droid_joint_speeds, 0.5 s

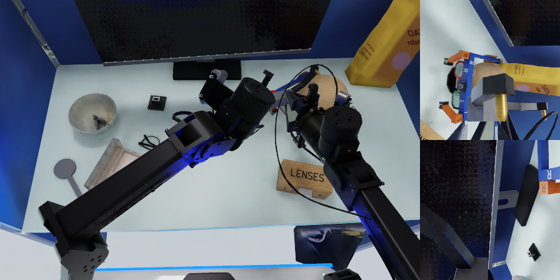R joints 14 71 54 0 -5 92, 405 -194 286, 91 29 -29, -30 -3 -95, 22. L joints -55 115 126 -46 -22 -94, 369 -116 326, 73 -41 -55, 38 -43 82, 24. Camera -4 -5 864, 46 -1 -89, -2 -100 0

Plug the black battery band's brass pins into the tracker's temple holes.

[0.01, 0.00, -0.01, 0.02, 0.01, 0.00, 1.00, 0.00, 0.00, 0.00, 0.00, 0.00, 0.00, 0.71]
